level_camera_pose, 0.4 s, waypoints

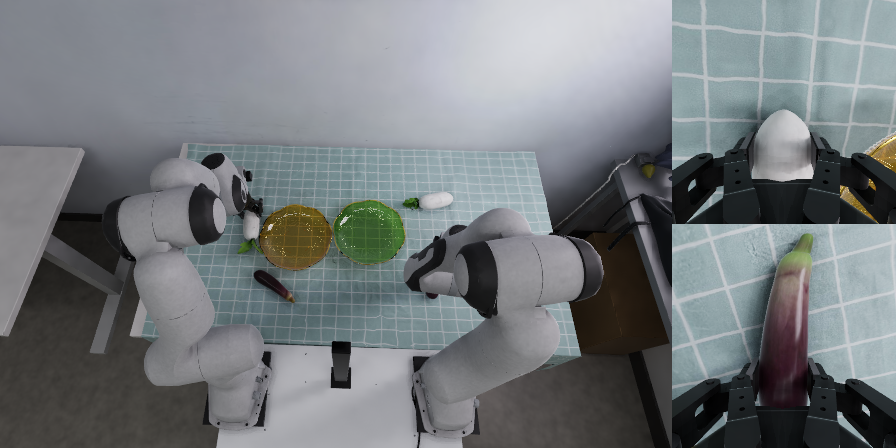R 307 1228 418, -1 100 -3, 96 0 -28, 38. L -314 1224 665, 13 99 1, 99 -13 4, 45. Camera 1255, -1 89 46, 100 1 0
R577807355499600497596500472038 L422806416513599501599487504045

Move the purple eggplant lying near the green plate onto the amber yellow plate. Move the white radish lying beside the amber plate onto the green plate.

R577795355500600497596500472000 L421789415513599501599487504005
